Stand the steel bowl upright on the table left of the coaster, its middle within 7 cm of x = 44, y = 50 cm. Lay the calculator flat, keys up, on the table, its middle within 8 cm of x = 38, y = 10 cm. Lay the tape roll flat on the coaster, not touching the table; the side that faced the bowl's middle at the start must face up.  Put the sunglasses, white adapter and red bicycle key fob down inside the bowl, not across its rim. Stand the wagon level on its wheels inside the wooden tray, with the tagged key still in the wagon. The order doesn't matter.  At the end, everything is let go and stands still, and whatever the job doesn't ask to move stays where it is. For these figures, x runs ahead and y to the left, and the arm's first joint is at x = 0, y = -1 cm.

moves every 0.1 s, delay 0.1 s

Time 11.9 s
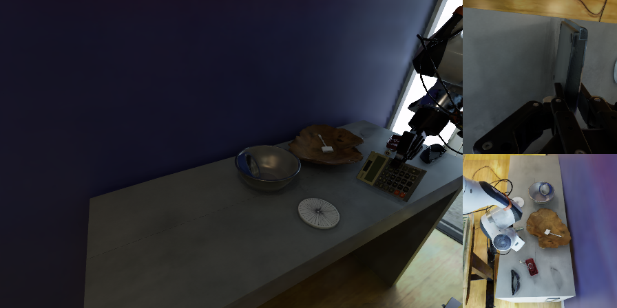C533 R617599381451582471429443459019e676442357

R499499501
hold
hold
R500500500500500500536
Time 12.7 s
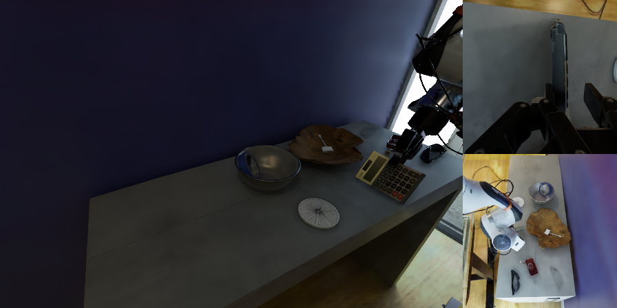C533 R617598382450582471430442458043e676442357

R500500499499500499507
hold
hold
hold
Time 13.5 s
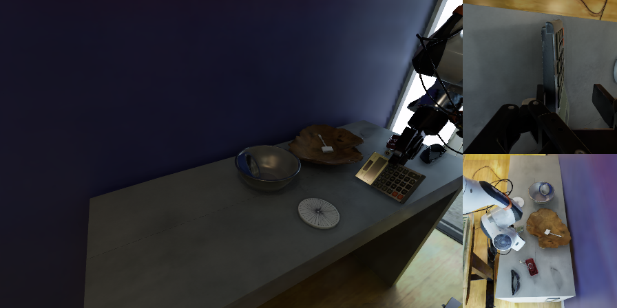C533 R617598382451582471429443459055e676442357

R503505502
R506511504
R511516506
R514519509
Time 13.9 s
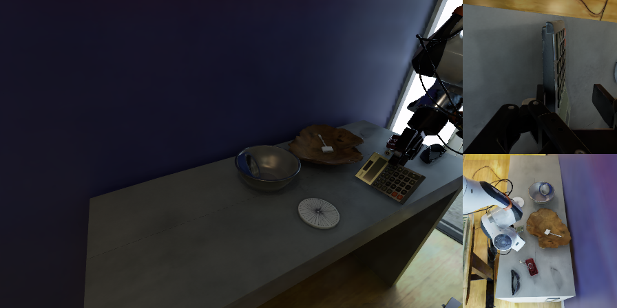C533 R617600382451582471429443459055e676443359

R516521510
R516522510
R515522510
R515523510
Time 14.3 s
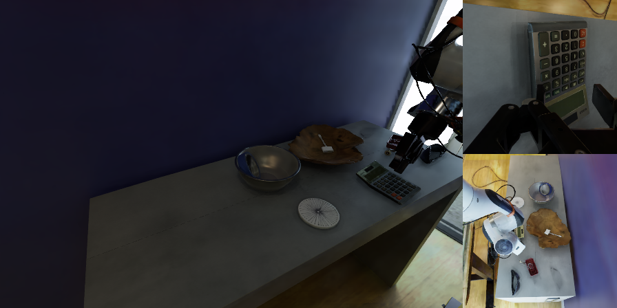C533 R621604384452582470428443460055e678446363

R517518511
R519513512
R516508510
R511504507
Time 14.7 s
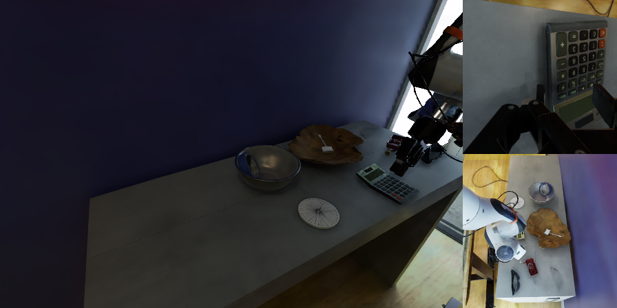C533 R624609386452582470428443460055e679449368

R506502503
R504501501
R503501501
R502501501
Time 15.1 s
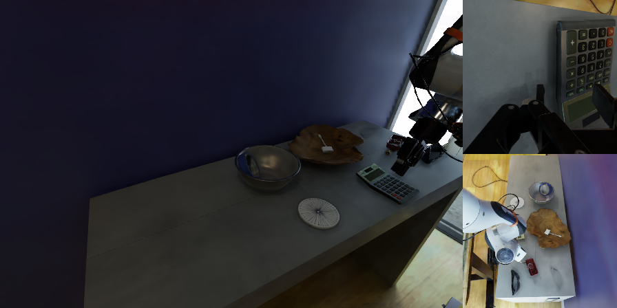C533 R626609388451582471428443459055e680450369

hold
hold
hold
hold
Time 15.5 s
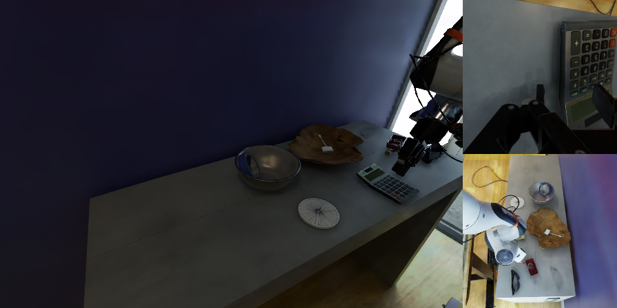C533 R627610388451582471429443459055e681450369

hold
hold
hold
hold
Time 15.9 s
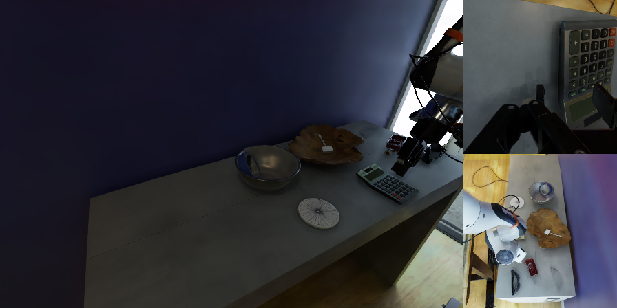C533 R627610388451582471429443459055e681450369

hold
R505491502
R509483504
R509468504504501494500
R508454503508501488500
R502442497511500479500
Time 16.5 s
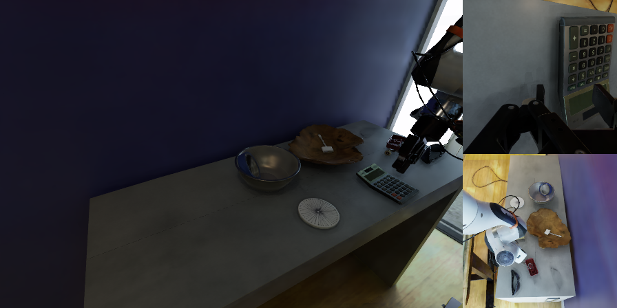C533 R627607390451582472429443459055e680448366

R496435490514499472500
R481439488514503474500
R469446489513507480500
R453464492509511489500
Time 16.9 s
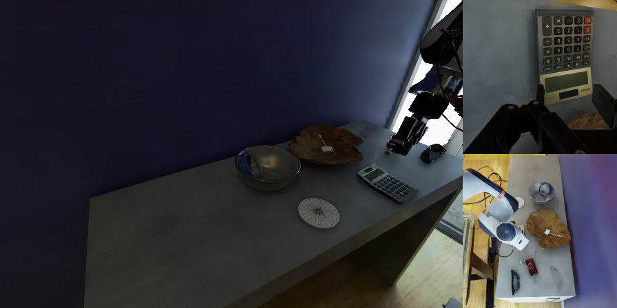C533 R622591390468592479420462454055e674437347

R444480498506513495500
R432492502503515500500
R420498506501516503500
R412501508500516505500
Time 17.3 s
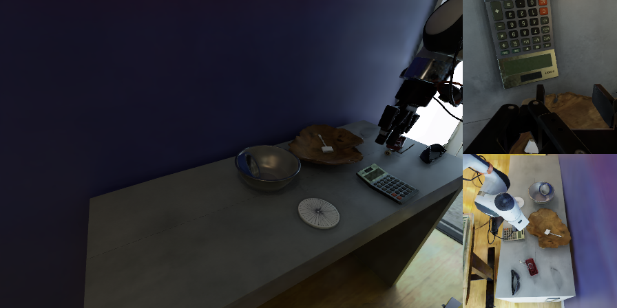C533 R605583388471595488413468461055e670435337

R409503509499516505500
R409505508499516506500
R409505508499516506500
R407504509499517506500
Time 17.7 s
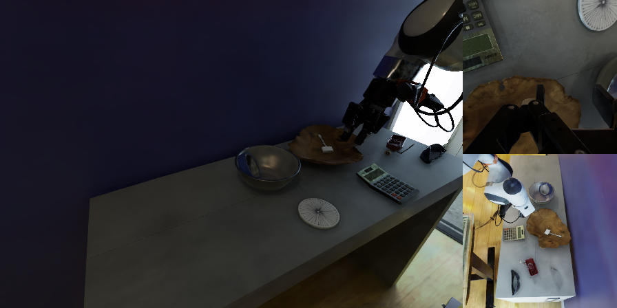C533 R580582389465593492410464474055e664439345

R404504509499517506500
R403503509499517507500
R404502508499516507500
R406502508500516507500
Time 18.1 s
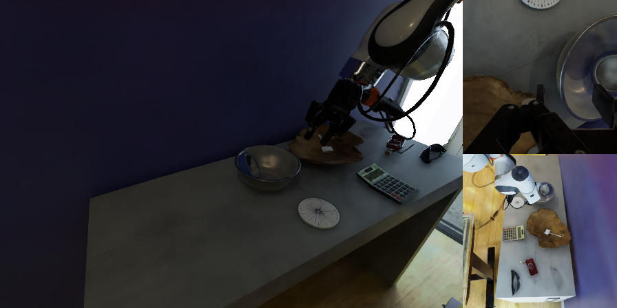C533 R554581390459591496410459489055e653446351

R407502509500515507500
R411502508500515506500
R414501507500514506500
R429501506500512505500
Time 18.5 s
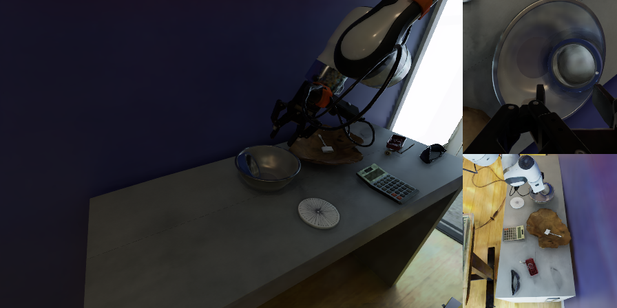C533 R530581391454589501411454502055e640455351

R443501504500509505500
R462502503500506503500
R477501503501504502500
R486500501
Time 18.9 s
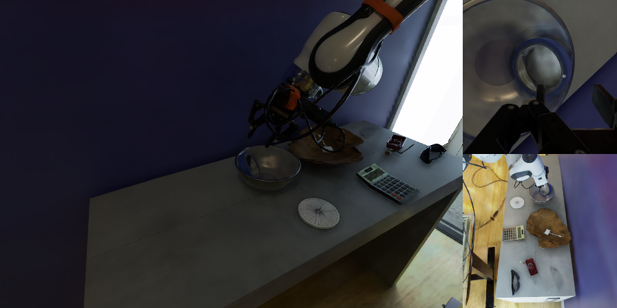C533 R516582392451587504413451508055e631461349

R490498499
R491497496
R491497495
R492498495
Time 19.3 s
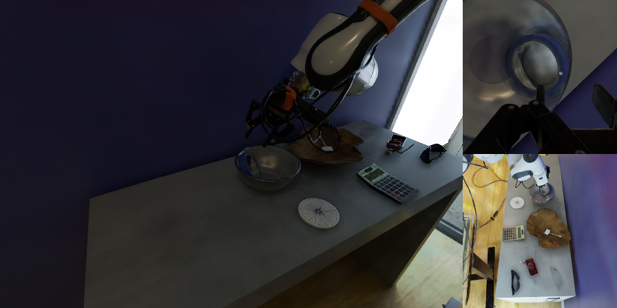C533 R515582393451587505413451509055e630463349

R495499497
R498500500
R500501502
R501501503
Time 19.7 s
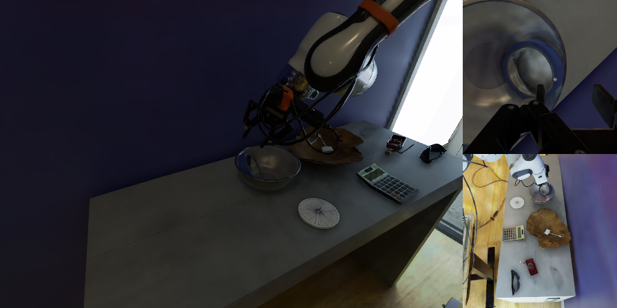C533 R513581391451587506414451510055e629463348

hold
hold
hold
hold
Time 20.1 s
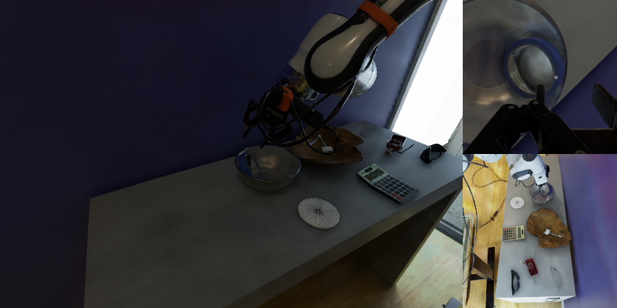C533 R513582392451587506414450510055e629463348

R495507500499499500495
R491516500499498500495
R486525500
R483531500499497500500
R483528500500497501500
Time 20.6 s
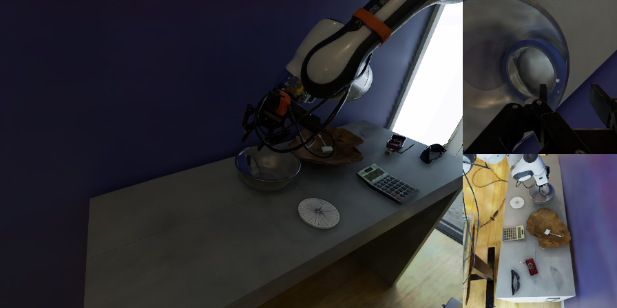C533 R511587392451587505413451509050e627467349

R484523501
R485518501
R486515502
R486513502
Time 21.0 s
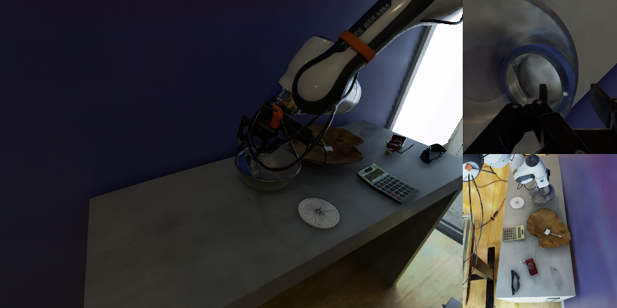C533 R508593392451587505413451509050e623473351

R487513501
R489510500
R492506498
R494502498
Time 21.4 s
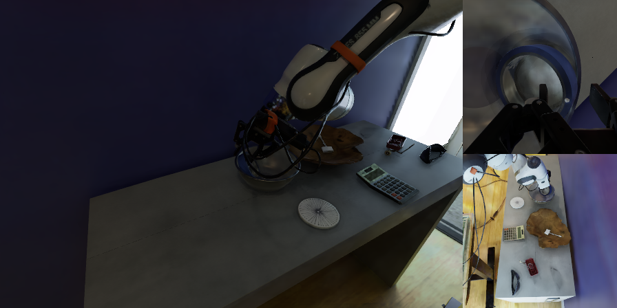C533 R506597393451587505414450509050e622476352

R496500498
R497499498
R497499498
R498500498
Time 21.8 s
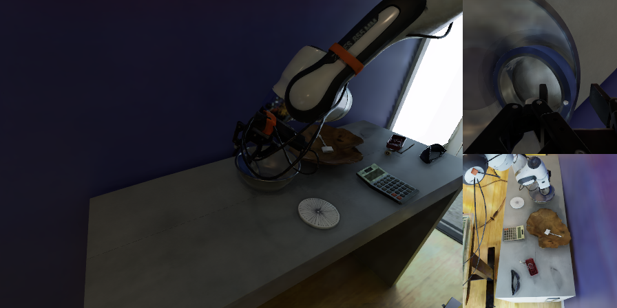C533 R505597392450587505414450508050e621477352

R499500498
hold
hold
hold
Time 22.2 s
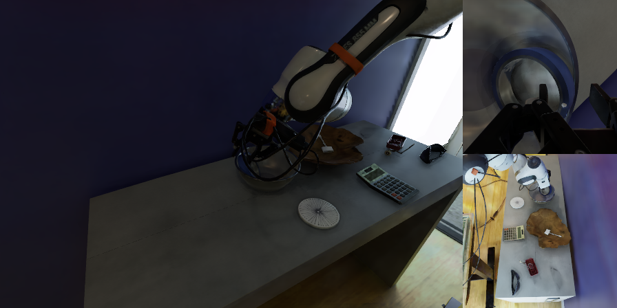C533 R505597392450587505414450507050e621478352

hold
R500500500499500500460
R500500501499500500460
R500500501499500500460
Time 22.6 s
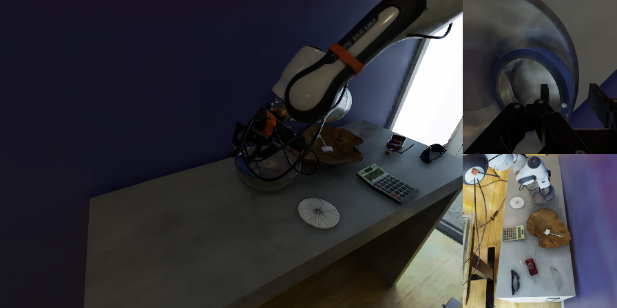C533 R505597392450587505414450507042e621478352

R500500500499500500464
R501500500499500500474
R500500500499500500484
R500499500499500500489
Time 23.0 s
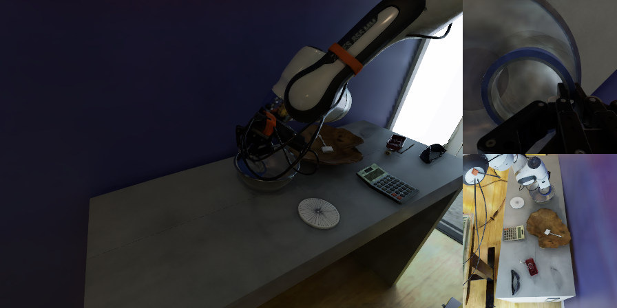C533 R505597392450587504414450507011e621478352

R500499500500500500489
R500500499500500499489
hold
hold
hold
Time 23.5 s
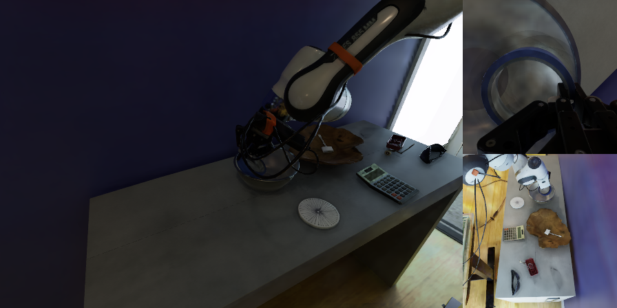C533 R505597392450586504414450507011e621478352

hold
hold
hold
hold
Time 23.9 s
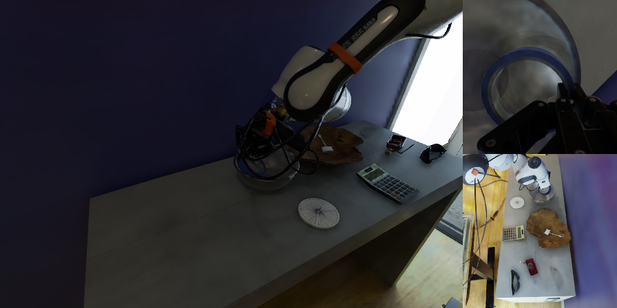C533 R504597392450587504414450507011e621478352

hold
R503494501
R505489500
R506484500
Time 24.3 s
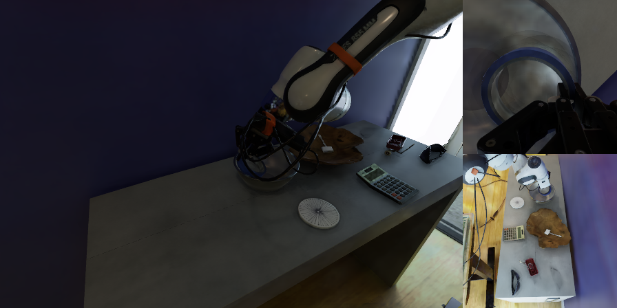C533 R504597392451587504413450507011e621478351

R508479499
R509470497
R511463496
R515451493
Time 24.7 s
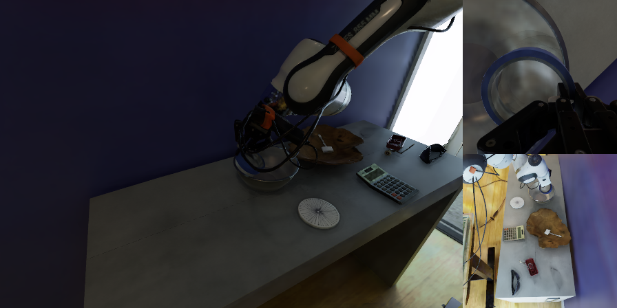C533 R503592393450586505414449507011e622475351

R518442490
R533453475500497493490
R547468461500493487490
R562491447501490482490
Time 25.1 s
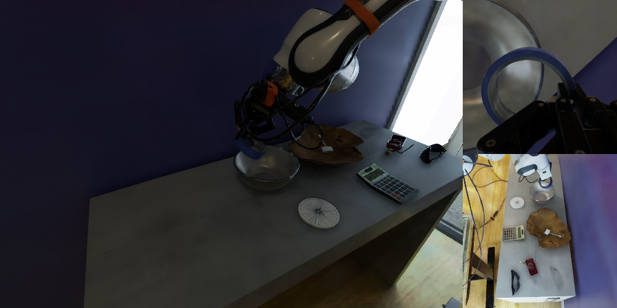C533 R505578391451587503413451506011e626466347

R571508439502489479490
R577519435503488478490
R581523433503488477490
R580522434503487477490
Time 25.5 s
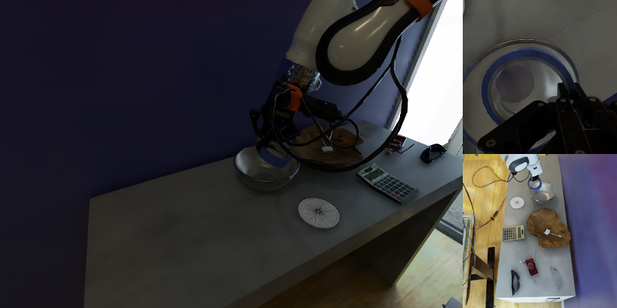C533 R520580375469595500405469495011e631457338

R578519437502487478490
R570524446502487479490
R562531454502487479490
R545534472503489483490
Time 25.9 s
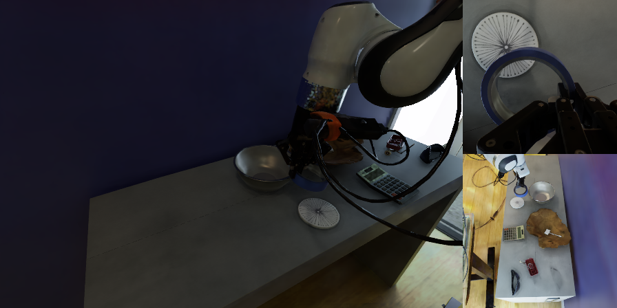C533 R541590355494600499402494480011e633452330

R529535485502492487490
R516525496502495492490
R509517501502497495490
R503508503502498498490
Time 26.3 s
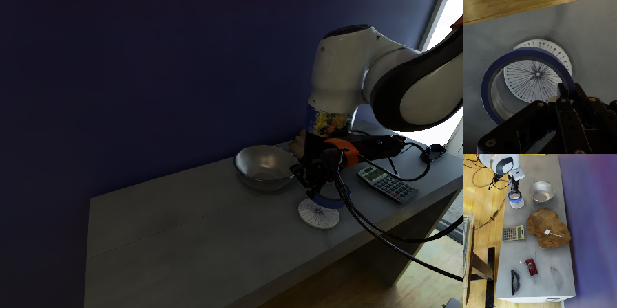C533 R548598351504600500403504474011e631454329

R501503502
hold
hold
R502501500
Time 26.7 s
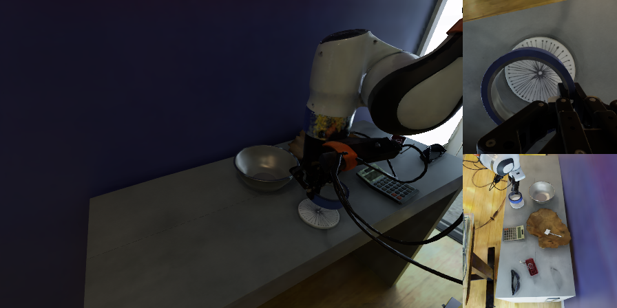C533 R548598352505600501404505474011e630454329

R501501499
R501501499
R501501499
hold
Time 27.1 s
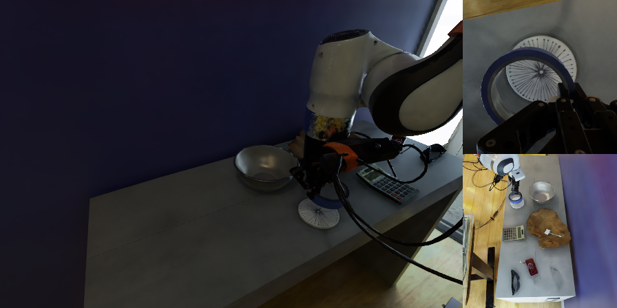C533 R548598352505600502404505473011e630455329

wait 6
R497508500
R494516499
R492523499
R489527500
R488525502
